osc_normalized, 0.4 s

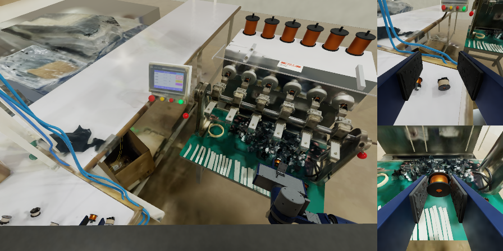R 470 -347 189, 78 -40 -48, -46 -89 -1, 29. L 255 314 217, 93 -13 -34, -13 -99 0, 47. Base. Camera 119 -2 849, 65 1 -76, 0 -100 -2

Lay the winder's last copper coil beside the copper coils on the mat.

[-0.275, -0.373, -0.504, 0.006, 0.029, 0.000, 0.61, 0.000, 0.000, 0.000, 0.000, 0.000, 0.000, -0.10, 0.000, 0.000, -0.001]
